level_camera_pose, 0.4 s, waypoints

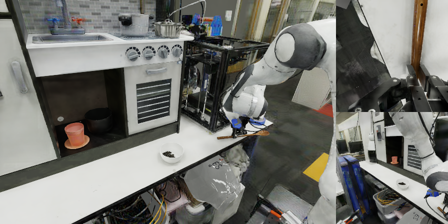R 403 611 866, -5 99 16, -23 -17 96, 13. Camera 626, 2 48 88, 100 -4 0
R601653467495599516477483596013

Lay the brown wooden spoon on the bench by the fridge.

R602643459495598517474482595000
